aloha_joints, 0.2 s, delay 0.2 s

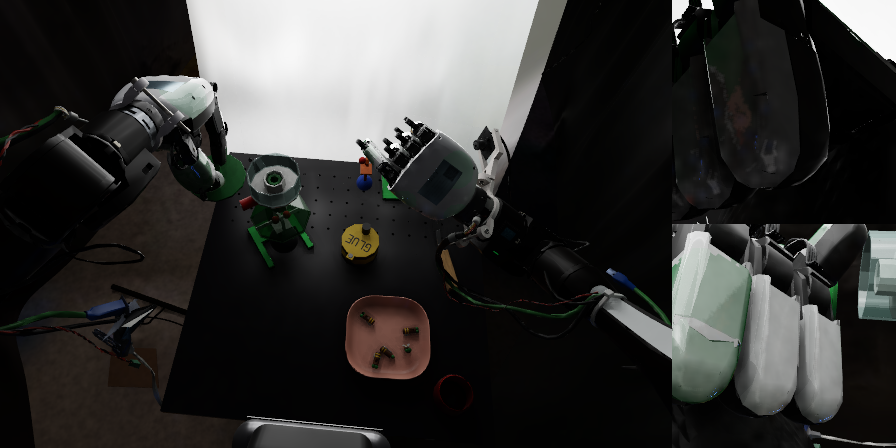R joints -28 -73 90 -34 76 -65, 547 -51 237, 34 78 -53, -1 -56 -83, 31, tips 38 100 70, 40 44 75, 24 75 5, 40 72 -8, 55 71 -20. L joints -22 -55 51 48 60 7, 479 152 272, 6 -53 -85, 100 6 3, 14, tips 19 -92 79, 18 -50 80, 14 -73 18, 31 -74 7, 48 -74 -3. Camera 138 -16 740, 51 3 -86, 7 -100 1
[-0.390, -0.956, 0.898, 0.830, 1.045, 0.130, 0.15, 0.019, -0.092, 0.079, 0.018, -0.050, 0.080, 0.014, -0.073, 0.018, 0.031, -0.074, 0.007, 0.048, -0.074, -0.003, -0.490, -1.267, 1.569, -0.590, 1.334, -1.137, 0.32, 0.038, 0.100, 0.070, 0.040, 0.044, 0.075, 0.024, 0.075, 0.005, 0.040, 0.072, -0.008, 0.055, 0.071, -0.020]

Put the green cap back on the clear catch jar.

[-0.355, -1.121, 1.025, 0.790, 1.001, 0.156, 0.00, 0.019, -0.092, 0.079, 0.018, -0.050, 0.080, 0.014, -0.073, 0.018, 0.031, -0.074, 0.007, 0.048, -0.074, -0.003, -0.490, -1.267, 1.569, -0.590, 1.334, -1.137, 0.38, 0.038, 0.100, 0.070, 0.040, 0.045, 0.075, 0.024, 0.075, 0.005, 0.040, 0.072, -0.008, 0.055, 0.071, -0.020]
